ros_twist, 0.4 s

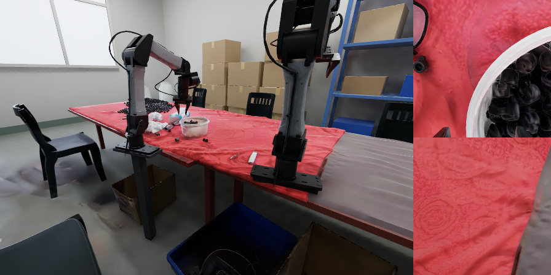R 283 -349 322, 48 -2 -88, 0 -100 3, 98. L 316 253 121, 12 17 -98, 44 -89 -10, 37. Camera -543 -280 331, 86 38 -34, 41 -91 -1

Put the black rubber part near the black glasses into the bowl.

right_twist: {linear: {x: 0.000, y: 0.000, z: 0.000}, angular: {x: 0.00, y: 0.00, z: 0.00}}
right_gripper: {position: 0.098}
left_twist: {linear: {x: -0.014, y: 0.126, z: -0.034}, angular: {x: -0.15, y: 0.10, z: 0.33}}
left_gripper: {position: 0.037}
